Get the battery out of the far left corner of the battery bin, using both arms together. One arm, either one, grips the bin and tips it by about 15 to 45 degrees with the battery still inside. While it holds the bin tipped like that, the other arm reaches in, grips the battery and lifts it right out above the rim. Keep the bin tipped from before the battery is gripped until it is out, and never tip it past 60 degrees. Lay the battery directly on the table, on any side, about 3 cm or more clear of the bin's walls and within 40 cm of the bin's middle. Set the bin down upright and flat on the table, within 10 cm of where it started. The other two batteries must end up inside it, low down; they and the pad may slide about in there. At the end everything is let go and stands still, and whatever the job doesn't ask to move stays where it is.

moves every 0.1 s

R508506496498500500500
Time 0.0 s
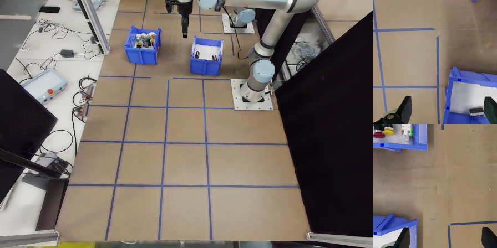C562 R496675595504600495509505600087 L505675483503600495503505600087

R516512493497500499500
R533523486493500499495
R548533480490501499495
R561542474487501498491
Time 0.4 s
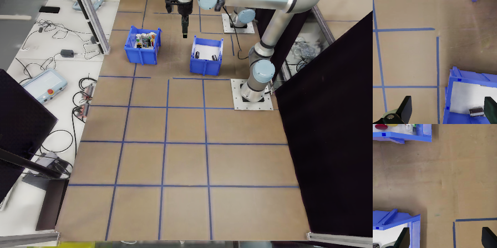C562 R501679593505599491509508599087 L505675483503600495503505600087

R570549470485501498491
R575552467484501498491
R578554466484501498492
R579555466484501498492
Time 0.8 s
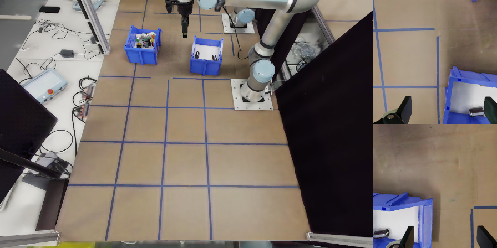C562 R518691586507598479510520597078 L505675483503600495503505600087

R580556465484501497492
R580557465484501497493
R579558465484501497494
R574563465485500498494
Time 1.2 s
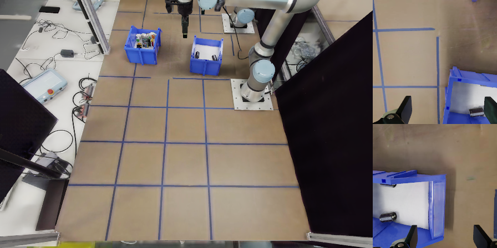C562 R537705577509594466512533594071 L505675483503600495503505600087

R568568465486500498495
R556574465489500499495
R545578466491500499500
R532571471494500499500
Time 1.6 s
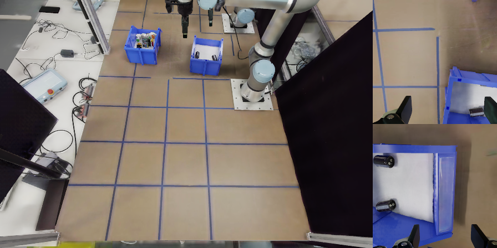C562 R552721569511589456512543590066 L505675483503600495503505600087

R522562476496500499500
R514543484
R508527490
R504514495
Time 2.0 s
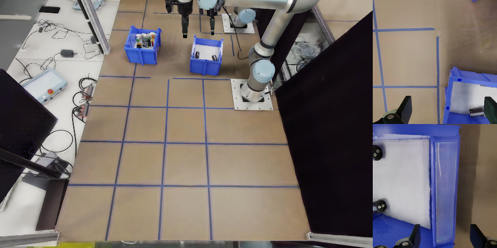C562 R557736564511588453513545588064 L505675483503600495503505600087

R502507497
R501503499
hold
hold
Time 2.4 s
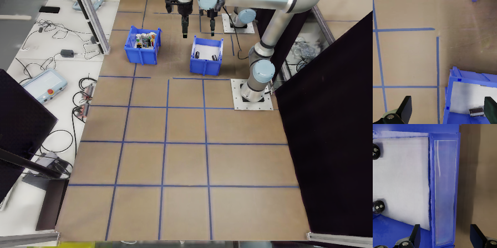C562 R558737563511588453513546588064 L505675483503600495503505600087

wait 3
R500508495 L502503500501496501500
R501517491 L503505501501493503500
R503528485 L507511501503485505493
R504537480500501501500 L510516502504479508493
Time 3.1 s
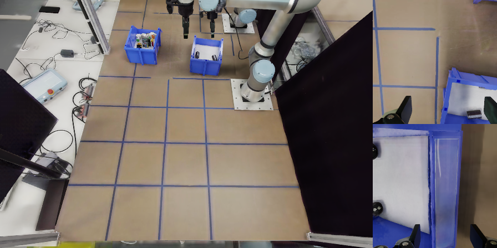C562 R558740561511588453513546588064 L506676483501600496497504600087

R504536481 L514522502506471511487
R504532483 L517526502507465513487
R503522488500500500460 L519529502508461514485
R502514493500500500460 L520531502509459515488
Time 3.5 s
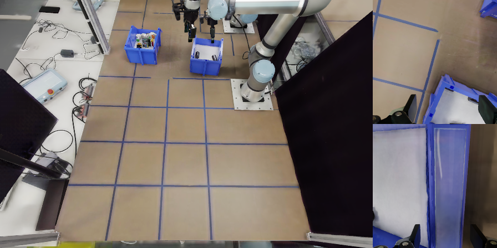C562 R559748557510588453513546588064 L509682484492600501470497595075

R502508496500500500460 L520532503509458515485
R501504498 L520532503509457516488
R500494498503500499460 L521532503509457516485
R499486497506500498460 L521532503509457516488
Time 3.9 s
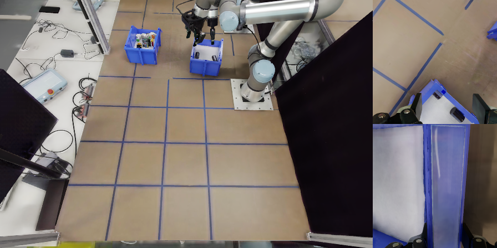C562 R559749556510588453513546588041 L513689484480598503443486581065

R499473496511500497460 L521532502509457516485
R498463494514500496460 L521532502509457516488
R497456492516500495490 L521532502509457516485
R496451490518500495490 L521532502509457516488
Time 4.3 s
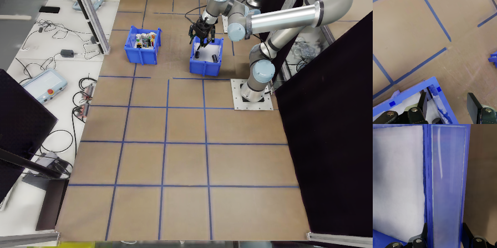C562 R559742555514592463514535592042 L519698485465594499419470551051

R496451488518500495490 L522532502509457516485
R496452487517500495490 L522532502509457516488
R497460488515500496490 L521539504509459516487
R497467490512500497490 L520545506509461516490
